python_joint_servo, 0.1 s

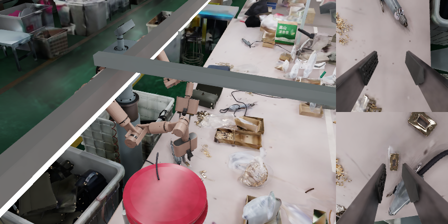R joints -52 91 95 -75 5 111 39, 526 -258 35, 4 15 -99, -64 -76 -13, 28. L joints -124 -100 144 -92 -36 93 22, 422 6 87, 1 -46 -89, -100 -3 1, 53. Camera 872 -1534 1286, -28 78 -56, 94 34 0
right.servo_j([-0.910, 1.594, 1.650, -1.311, 0.084, 1.936, 0.680])
right.gripper.move(0.028)
left.servo_j([-2.167, -1.750, 2.513, -1.601, -0.627, 1.629, 0.376])
left.gripper.move(0.053)

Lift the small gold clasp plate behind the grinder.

right.servo_j([-0.886, 1.605, 1.628, -1.264, 0.049, 1.928, 0.693])
right.gripper.move(0.029)
left.servo_j([-2.162, -1.745, 2.510, -1.597, -0.633, 1.630, 0.381])
left.gripper.move(0.052)
